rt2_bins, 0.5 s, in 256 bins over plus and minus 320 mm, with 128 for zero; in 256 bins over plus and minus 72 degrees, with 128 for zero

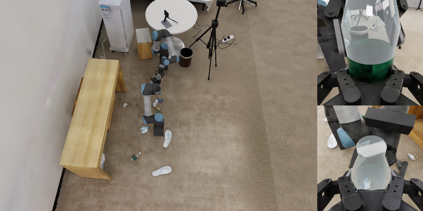R 52 -28 504, 26 70 -67, 94 -34 1, 60. L 45 -37 440, -60 -72 -35, -76 64 0, 59. Camera -81 1750 3136, 3 -45 -89, -100 -7 0

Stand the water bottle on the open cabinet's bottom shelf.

0 128 128 128 128 128 128 1 128 128 128 128 128 128 200
